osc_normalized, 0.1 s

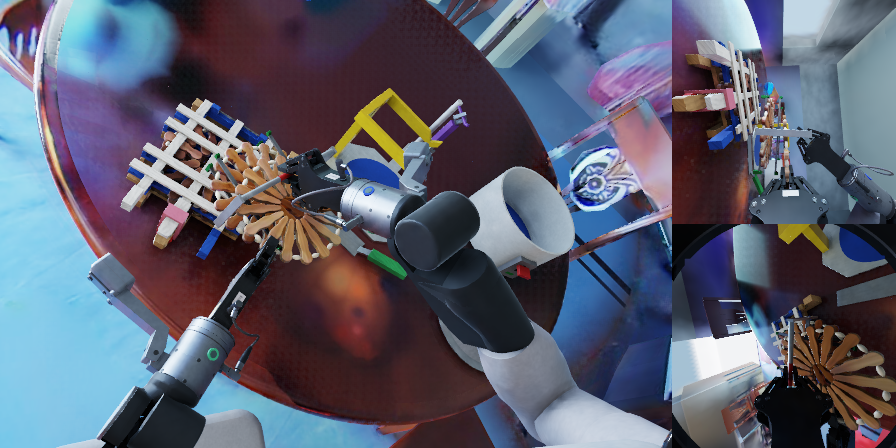R 467 -86 181, 67 27 -70, -61 -35 -72, 8. L 373 -58 142, 76 -65 1, -2 -1 100, 6. Camera 136 197 697, 38 -51 -77, -22 -86 46

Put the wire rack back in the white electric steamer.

[0.000, 0.000, 0.000, 0.000, 0.000, 0.000, 1.00, 0.022, 0.007, -0.006, 0.006, -0.025, -0.002, 1.00]
